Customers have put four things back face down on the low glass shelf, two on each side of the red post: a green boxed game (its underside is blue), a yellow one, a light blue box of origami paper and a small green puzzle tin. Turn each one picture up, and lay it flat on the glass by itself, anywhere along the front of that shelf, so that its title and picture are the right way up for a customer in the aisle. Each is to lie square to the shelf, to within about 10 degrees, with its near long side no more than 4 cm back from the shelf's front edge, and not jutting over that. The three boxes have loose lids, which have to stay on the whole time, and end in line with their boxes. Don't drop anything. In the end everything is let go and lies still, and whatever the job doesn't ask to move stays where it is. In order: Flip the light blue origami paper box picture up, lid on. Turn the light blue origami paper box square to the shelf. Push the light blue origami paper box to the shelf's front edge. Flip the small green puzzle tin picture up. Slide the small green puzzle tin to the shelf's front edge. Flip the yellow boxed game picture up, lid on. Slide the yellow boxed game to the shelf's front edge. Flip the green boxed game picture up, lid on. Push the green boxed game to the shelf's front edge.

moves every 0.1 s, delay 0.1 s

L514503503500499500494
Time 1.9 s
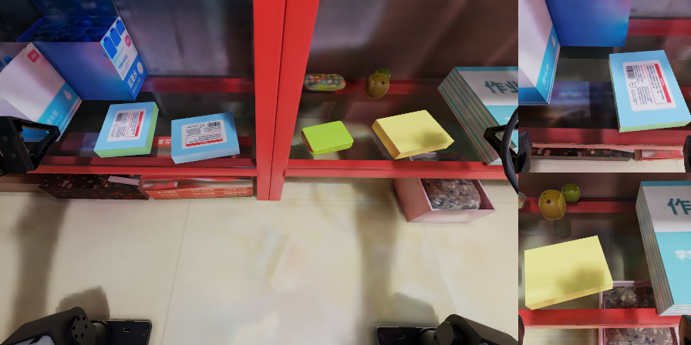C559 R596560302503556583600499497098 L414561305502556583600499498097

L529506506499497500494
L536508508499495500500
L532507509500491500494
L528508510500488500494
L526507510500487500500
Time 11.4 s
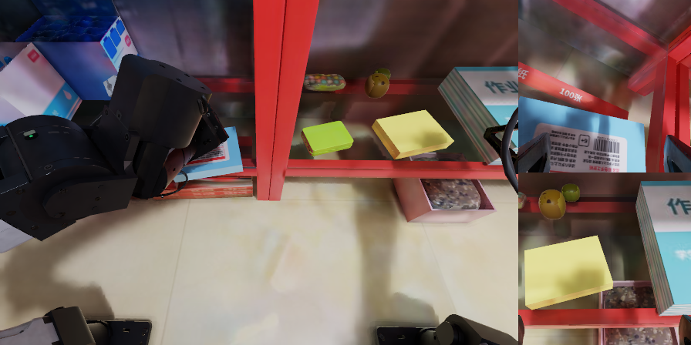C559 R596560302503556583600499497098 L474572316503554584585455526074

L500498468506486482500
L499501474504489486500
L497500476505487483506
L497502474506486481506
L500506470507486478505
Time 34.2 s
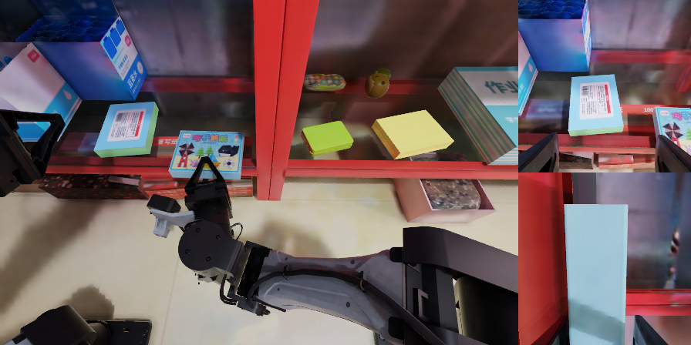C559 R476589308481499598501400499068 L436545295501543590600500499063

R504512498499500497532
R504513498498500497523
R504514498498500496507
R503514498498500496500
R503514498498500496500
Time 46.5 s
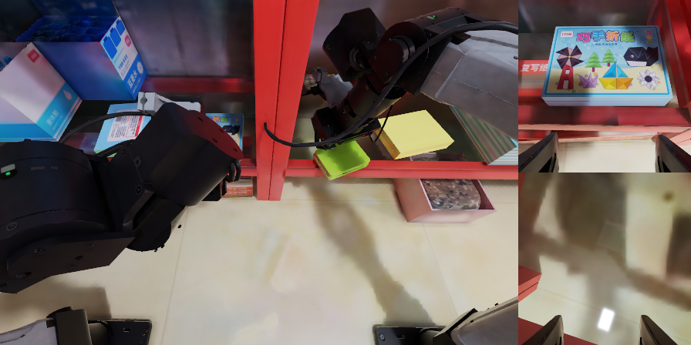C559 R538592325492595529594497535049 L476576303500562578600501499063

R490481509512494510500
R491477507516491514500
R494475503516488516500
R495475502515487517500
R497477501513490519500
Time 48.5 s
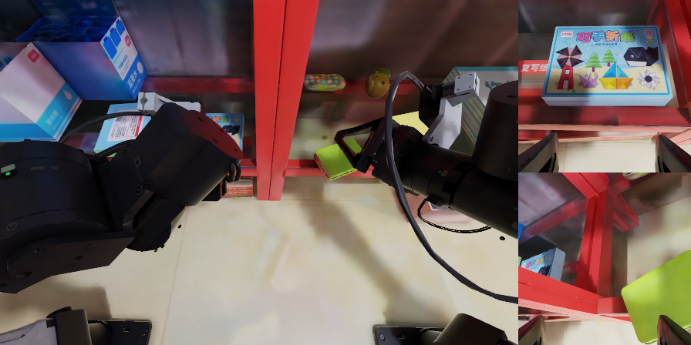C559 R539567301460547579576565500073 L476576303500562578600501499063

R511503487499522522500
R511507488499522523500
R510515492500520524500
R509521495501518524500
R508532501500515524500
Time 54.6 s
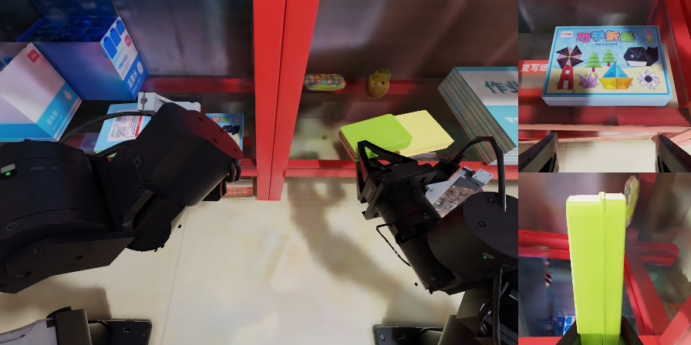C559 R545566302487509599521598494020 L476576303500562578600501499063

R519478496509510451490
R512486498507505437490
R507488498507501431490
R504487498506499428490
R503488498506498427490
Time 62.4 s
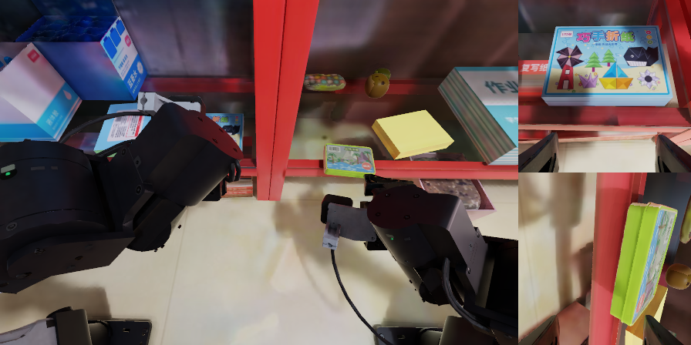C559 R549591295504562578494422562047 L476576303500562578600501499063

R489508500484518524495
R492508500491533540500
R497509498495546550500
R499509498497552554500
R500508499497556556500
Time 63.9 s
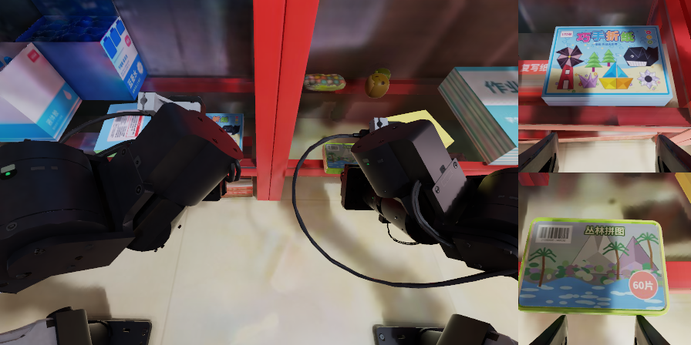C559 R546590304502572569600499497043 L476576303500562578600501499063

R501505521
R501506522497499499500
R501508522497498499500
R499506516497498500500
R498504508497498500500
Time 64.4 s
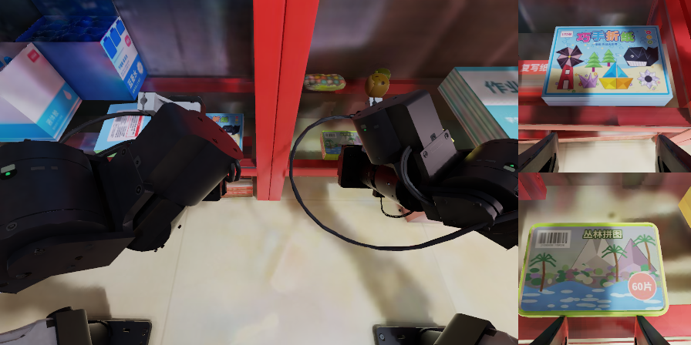C559 R546589313502572569600500497043 L476576303500562578600501499063

R499490491502499500500
R501478478506499499500
R503466469510500499500
R505460467513502500500
R507475480509504500500
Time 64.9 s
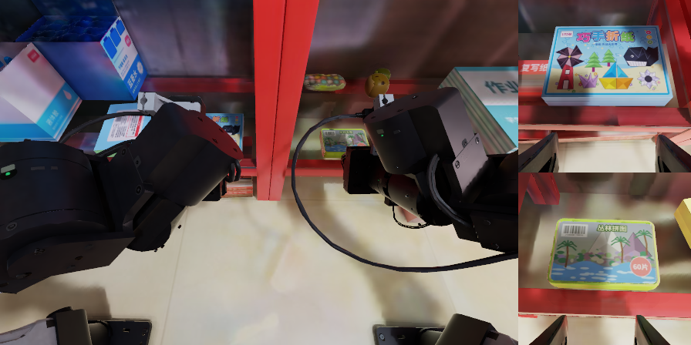C559 R545579303499567574600499503043 L476576303500562578600501499063

R507488494506505500500
R507499501502505499500
R504503501500504499500
R503504500500503499500
R502504500
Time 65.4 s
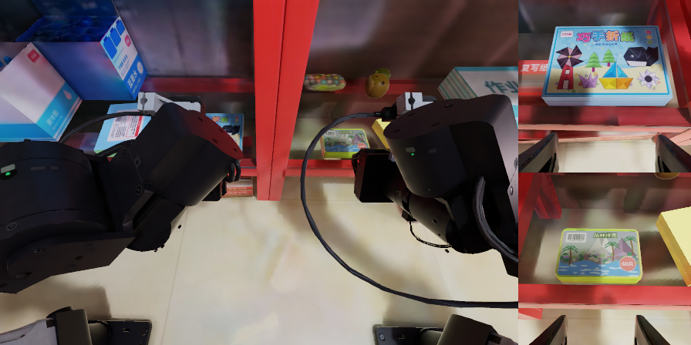C559 R546575302500563578600500500043 L476576303500562578600501499063

R502504501
R502504501
R502504501
R502504501
R502504501
R502504501
R502504500
R501505500
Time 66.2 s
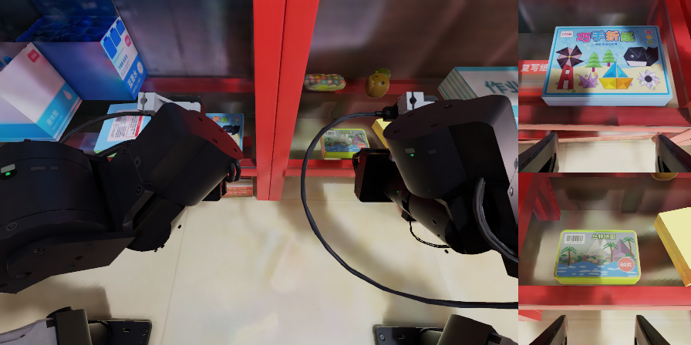C559 R547575302501562578600500498043 L476576303500562578600501499063

R501505500
R501505500
R500505500
R500505500
R500505500
R500505500
R500505500
R500504500
R501504499
R501504499
R501504499
R515503504499498499509
R528502509500496499509
R537502511500493499500
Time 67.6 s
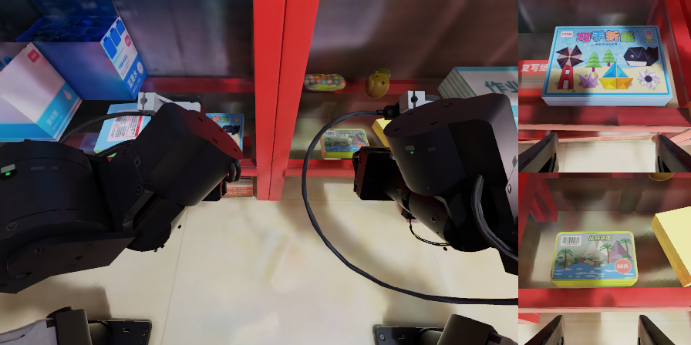C559 R553574305503561579600501495051 L476576303500562578600501499063

R536503510499488498509
R533506509497485497509
R528508509497483497505
R525507509498482498510
R524506509498481499510
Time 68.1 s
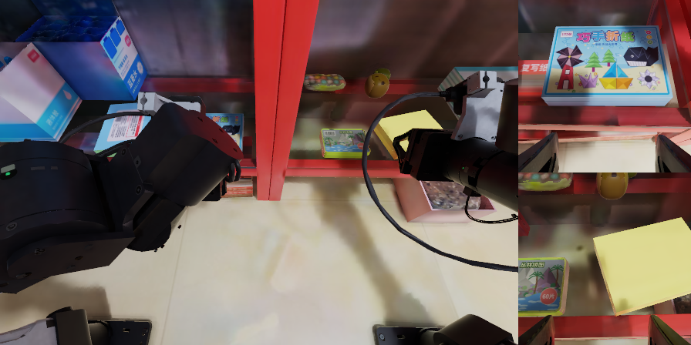C559 R571573310501561580600501498065 L476576303500562578600501499063

R523505508499481499505
R522504510500481500510
R519503511500481500509
R515501511501482501500
R509494510503483501500
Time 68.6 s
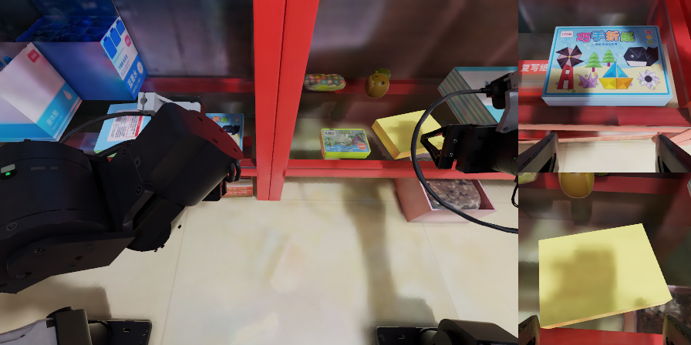C559 R587577314495564577600500507078 L476576303500562578600501499063

R500491501504485501500
R493492493504488501500
R491495489504491501500
R492496487504493501500
R494501487502494501500
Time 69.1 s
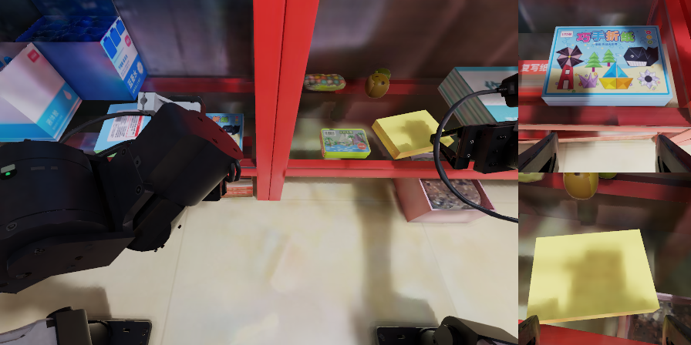C559 R588574313488560579599500515078 L476576303500562578600501499063

R494507488500495501500
R495509488499496502500
R495508487499496502500
R495507489500496502500
R495505493500496501500
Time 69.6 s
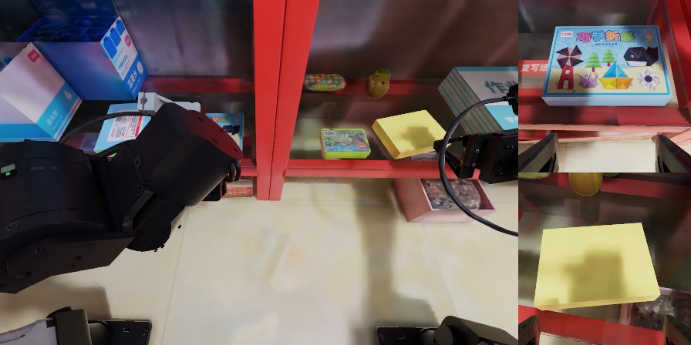C559 R588575310488561579599500516078 L476576303500562578600501499063

R495506495500496502500
R495505496500496502500
R495505496499496502500
R495505496500496501500
R496504497500496501500
R496504497500496501500
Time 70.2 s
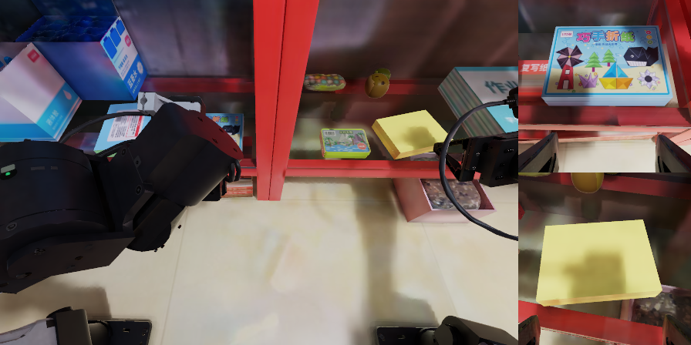C559 R588575309487561578599500516078 L476576303500562578600501499063

R496504497500496502500
R496504497500496502500
R496504497500496502500
R495504497500496501500
R495504497500496501500
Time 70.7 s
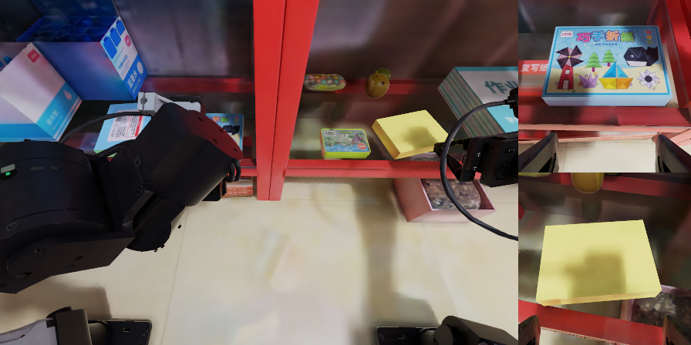C559 R588575309487561578599500516078 L476576303500562578600501499063

R495504497500496501500
R495504497500496501500
R495504497500497502500
R495504497500497502500
R496504497500497501500
R496503498500497501500
R496503498500497501500
R497503498500497501500
R496503498500497501500
R497503498
R497503498
R497503498
R497503498
R494502513499497501500
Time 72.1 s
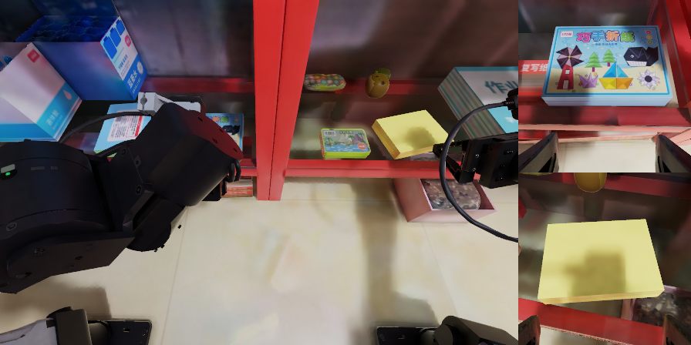C559 R587575309486561578598500518078 L476576303500562578600501499063

R492500528498497501500
R493497535
R493494541499499500500
R494492542500500499500
R494490541
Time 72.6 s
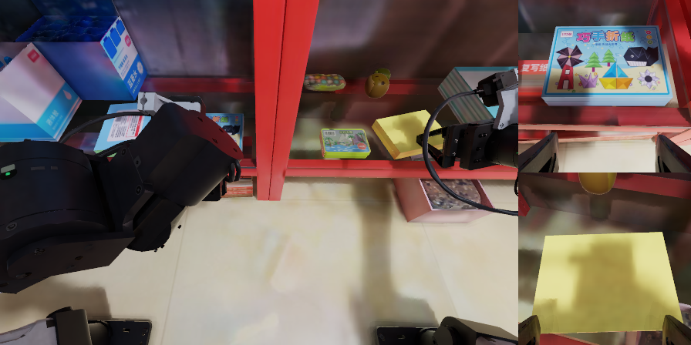C559 R584578323481564574597502523078 L476576303500562578600501499063

R494495541499501499500
R494497543498501499500
R495497542498501499500
R495502542495501498500
R494504542493501497500
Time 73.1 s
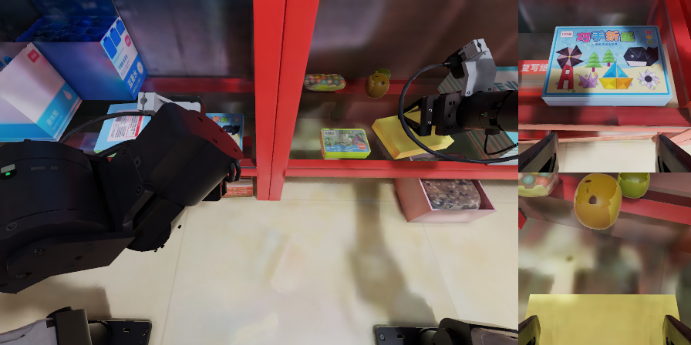C559 R582580337480568570597502525078 L476576303500562578600501499063

R494505539492501497500
R495510532488501495500
R497511527484502494500
R498512520482501492500
R500513515482501492500
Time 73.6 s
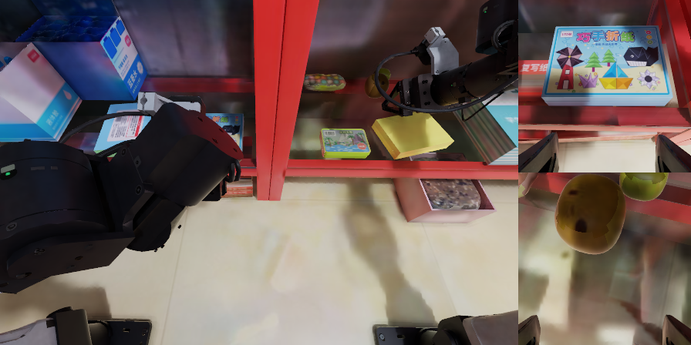C559 R579586347483584551597505526078 L476576303500562578600501499063

R501514511482501491500
R501514511483500491500
R503510503490500492500
R505505495497500494500
R508499486500503496500
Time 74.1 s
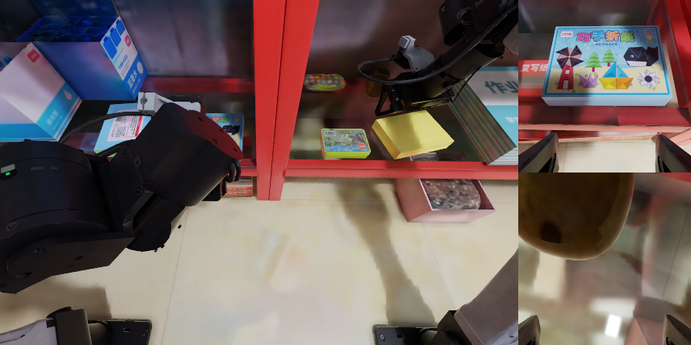C559 R580592347489595530597504524078 L476576303500562578600501499063

R510497480501507497500
R512497476500510498500
R513497475499512498500
R514499475499514498500
R515500476499515498500
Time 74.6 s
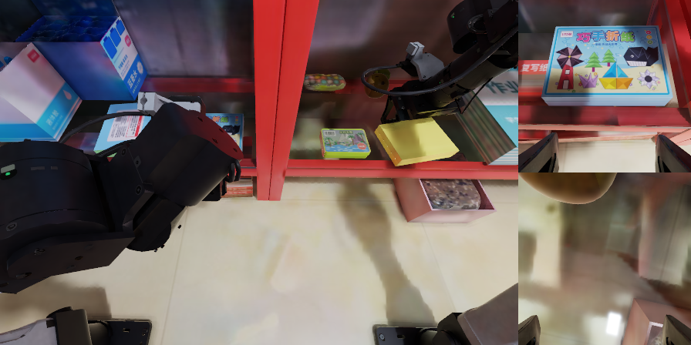C559 R582590339492594532598502518078 L476576303500562578600501499063

R515501474499515498500
R516501475499515498500
R514501479498513498500
R512503484498511498500
R509503489498509498500
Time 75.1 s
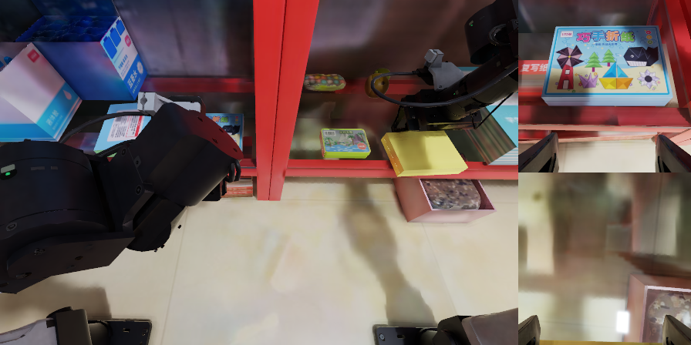C559 R584590332496594533600502505078 L476576303500562578600501499063

R508504489498508498500
R508500496501506498500
R507496502504505498500
R507490506511501500500
R506483507517498502500
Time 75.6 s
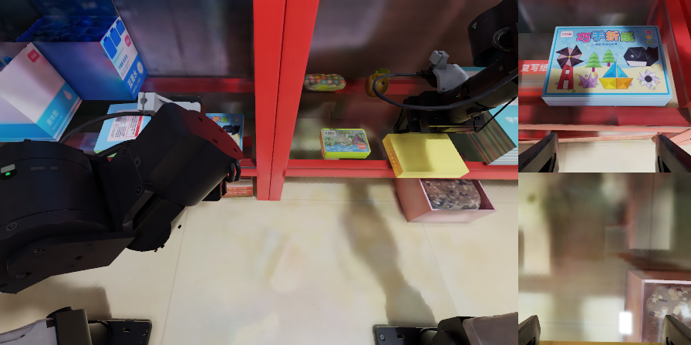C559 R586589333498592540600502501078 L476576303500562578600501499063

R505477504520495505500
R501475503521492508500
R498476499520492511500
R495479494519492514500
R493478485517497517500
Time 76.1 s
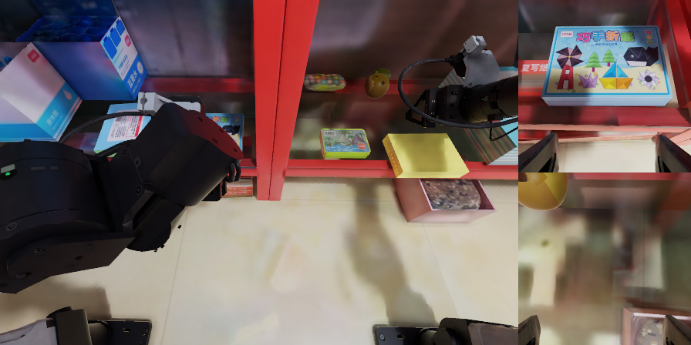C559 R589581334487575565599511507078 L476576303500562578600501499063

R492476478515501520500
R492476471512506522500
R493476468509509524500
R493479465506512524500
R494480465505514524500
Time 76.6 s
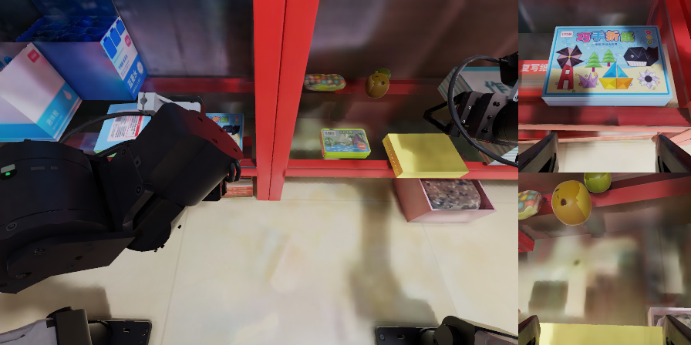C559 R588573321478560577594533500078 L476576303500562578600501499063

R496483464504516524500
R498485464504517525500
R498490465503517525500
R498494465502517525500
R498498468502516526500
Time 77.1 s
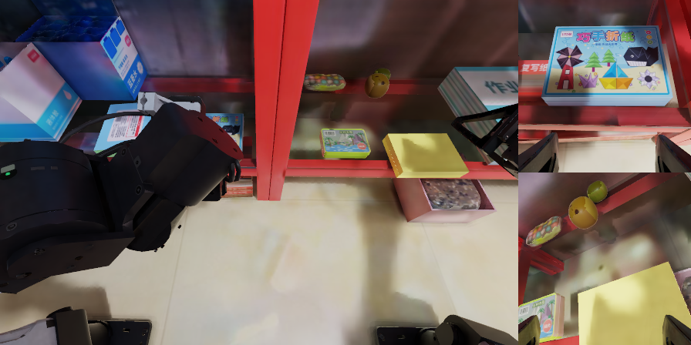C559 R587567307481549585582555486078 L476576303500562578600501499063

R499501469502516527500
R499505473502514527500
R498507476503513528500
R497514482504511528500
R497521487505510528500
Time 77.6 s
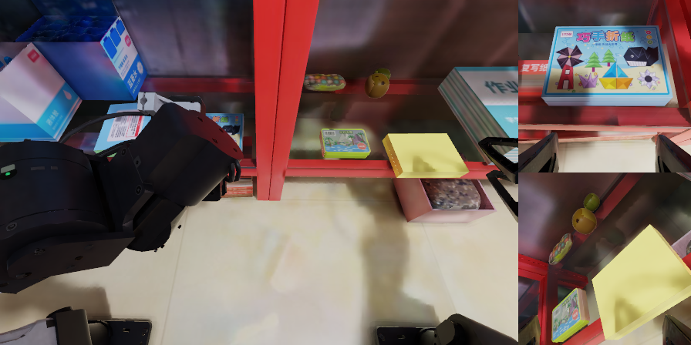C559 R588570294486536592556579477078 L476576303500562578600501499063

R497530494505508529500
R497535499505507530500
R496537508504506530500
R495534512503505529500
R496525510500504524500
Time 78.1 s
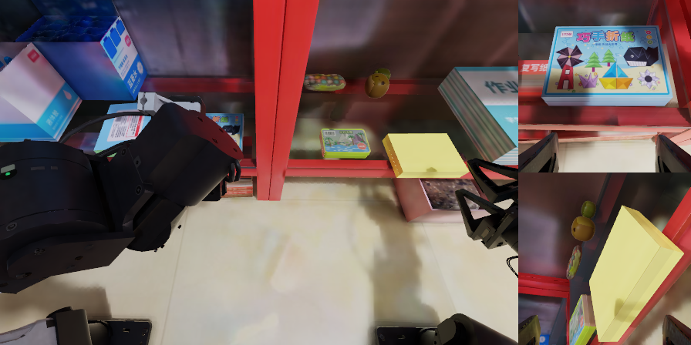C559 R586583296483522596527595484078 L476576303500562578600501499063

R497518512498504520500
R499509515499505515500
R500510517497505513500
R502512515496505511500
R504510513497505509500
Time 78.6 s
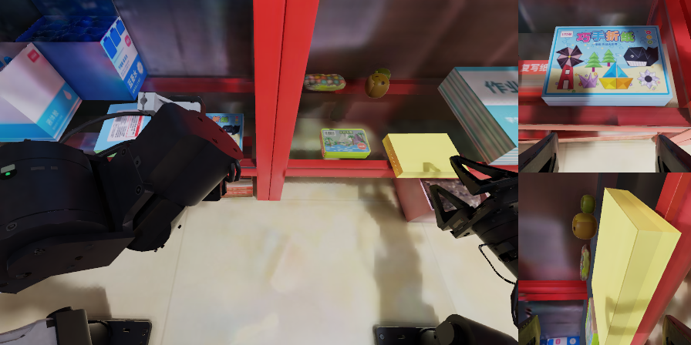C559 R585585301481518597512598484078 L476576303500562578600501499063

R503509510497505508500
R502509509497504507500
R502507510498504506500
R502507510498504506500
R501507507498503505500
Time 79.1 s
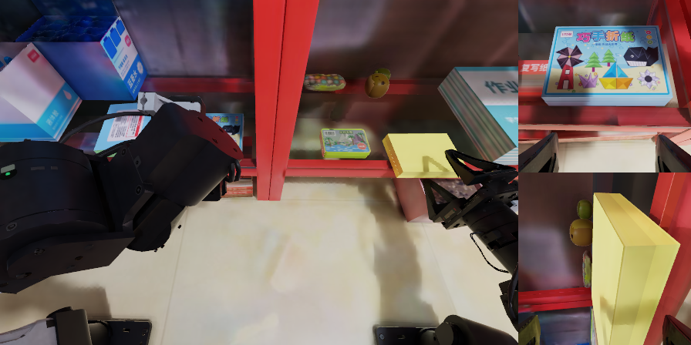C559 R585586305482517597505598483078 L476576303500562578600501499063

R502506504498503504500
R502505502499502502500
R502504502
R501504502
R501504501
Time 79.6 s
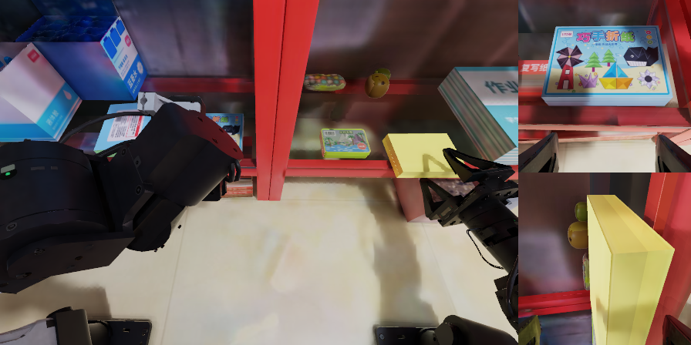C559 R585587306483518597503598483078 L476576303500562578600501499063

R501503501
R501503501
R501503501
R501503501
R501503501
R501503501
R501503501
R501502501
R501502501
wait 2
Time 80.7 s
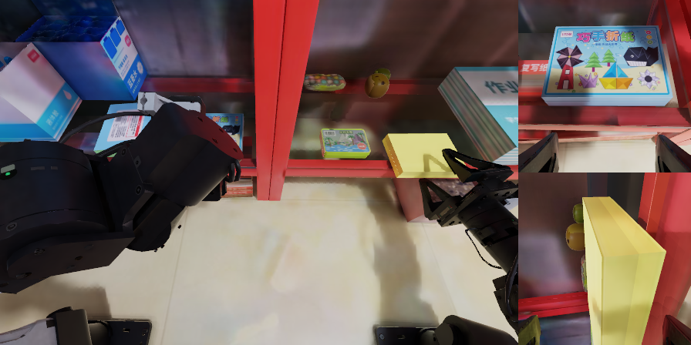C559 R585588306483518597502598482078 L476576303500562578600501499063

hold
hold
R500500501499501500460
R500500500500501500460
R501500500500500500460
R501500500500500500471
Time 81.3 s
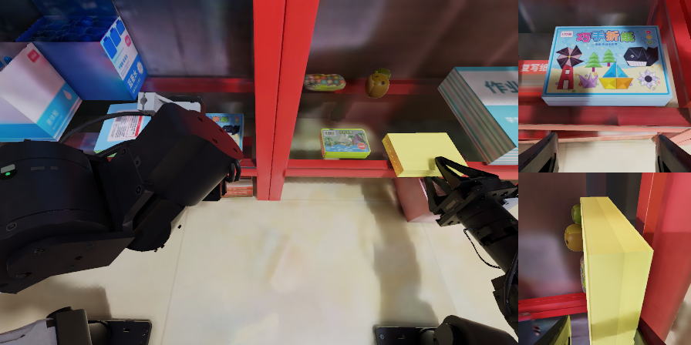C559 R585588306484519597502598482027 L476576303500562578600501499063

R501499500500500500483
R501499500500500500486
R501499500500500500486
R501499500500500500486
R500480500502501500490
R500461499503501499490
R496446496507506495490
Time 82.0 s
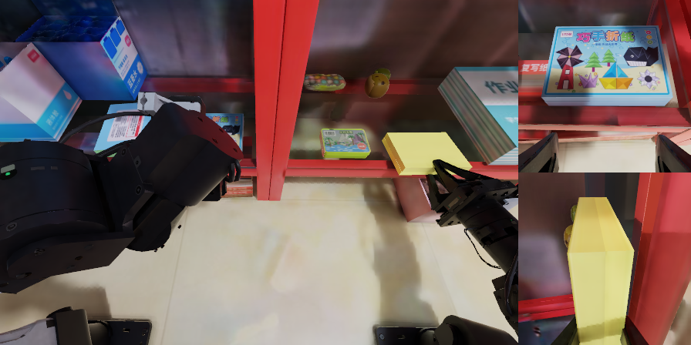C559 R585588306484521596501598478025 L476576303500562578600501499063

R493435494512511490490
R493437491514516487490
R501443490514522485490
R507452489512527484490
R511455488510530483490
